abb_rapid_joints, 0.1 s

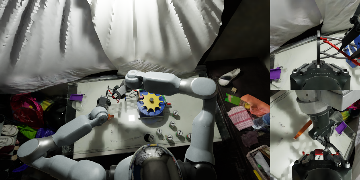R joints -137 -79 97 86 43 -13 -43, 488 162 239, 11 49 -86, 71 57 41, 22. L joints 9 -22 44 -125 -103 34 -59, 524 223 173, 71 -1 -70, -22 -95 -21, 7. Camera 14 46 1230, 46 -3 -89, -8 -100 0
T_ROB_R: MoveAbsJ [-136.6,-79.3,96.6,86.0,43.2,-13.2,-42.7], vmax, fine, tool0;
T_ROB_R: g_MoveTo 21.7;
T_ROB_L: MoveAbsJ [9.1,-22.1,44.4,-124.7,-103.1,33.9,-58.8], vmax, fine, tool0;
T_ROB_L: g_MoveTo 7.1;

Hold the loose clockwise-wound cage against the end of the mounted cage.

T_ROB_R: MoveAbsJ [-137.5,-79.8,97.9,85.0,42.3,-13.7,-43.8], vmax, fine, tool0;
T_ROB_R: g_MoveTo 0.0;
T_ROB_L: g_MoveTo 0.0;
